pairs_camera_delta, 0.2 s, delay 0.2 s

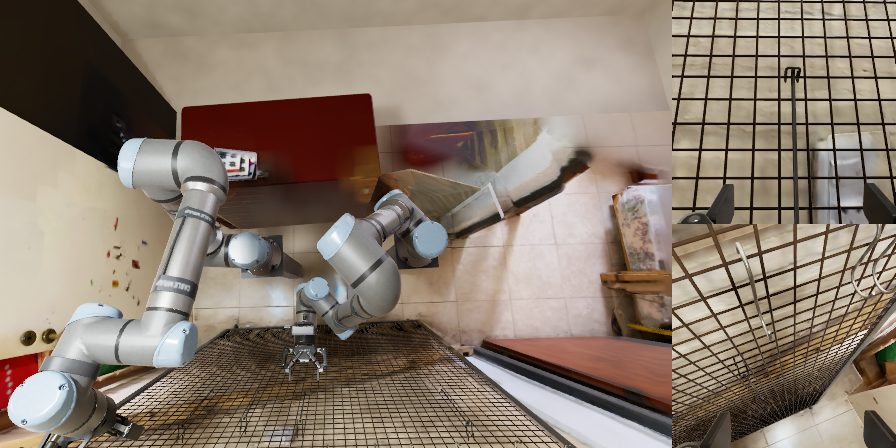R -481 438 734, -17 59 79, -94 -34 6, 88. L -103 508 1075, 1 86 -51, -100 1 0, 88. Camera 2401, 0 -20 -98

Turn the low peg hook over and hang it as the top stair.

R: position x=+0 y=+0 z=+0 rotation rx=+0.0 ry=+0.0 rz=+0.1 | L: position x=-1 y=+10 z=-11 rotation rx=-0.2 ry=-0.1 rz=+0.0
